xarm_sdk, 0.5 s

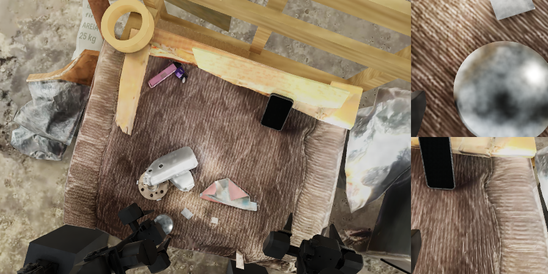R 349 -310 271, 75 -1 -66, -2 -100 0, 86. L 212 24 35, 37 -37 -85, -71 -70 -1, 86. Camera 440 -63 1040, 5 2 -100, 24 -97 -1
right.set_servo_cartesian([349.1, -310.4, 270.6, -179.6, -48.5, -1.6])
right.set_gripper_position(850)
left.set_servo_cartesian([212.5, 23.8, 35.1, -179.5, -31.6, -45.7])
left.set_gripper_position(850)

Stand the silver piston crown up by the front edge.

right.set_servo_cartesian([349.1, -310.4, 270.6, -179.7, -48.6, -1.6])
left.set_servo_cartesian([183.5, 52.6, 99.1, -179.6, -31.7, -45.6])
left.set_gripper_position(847)
